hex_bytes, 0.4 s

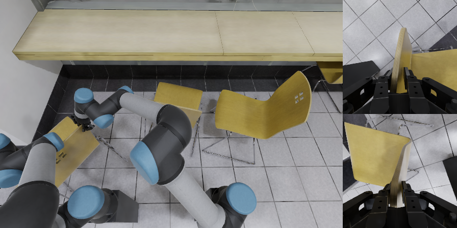R -472 907 449, -37 93 -9, 85 30 -43, 13. L -644 892 191, -12 98 -19, -77 3 64, 15. Camera 988, 1 86 52, 100 -2 0

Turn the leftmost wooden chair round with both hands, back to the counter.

7DC7A58227BE7AB724F6981871680D83F7E470CF41
